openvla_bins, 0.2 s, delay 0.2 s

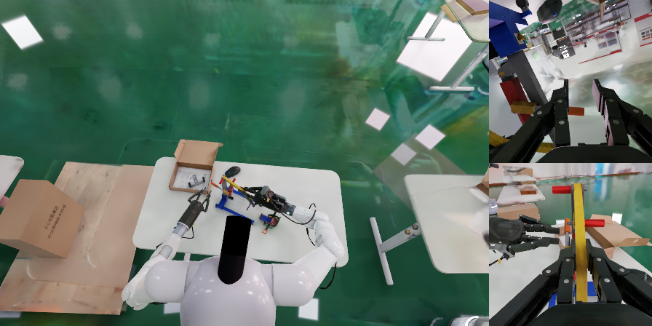R -19 140 1389, -89 -33 31, 45 -76 48, 12. L -207 156 1474, 43 -69 59, -82 -57 -8, 30. Camera 1495, 1 -52 -85

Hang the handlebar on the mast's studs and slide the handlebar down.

128 128 128 128 128 128 9 123 124 138 148 87 172 84
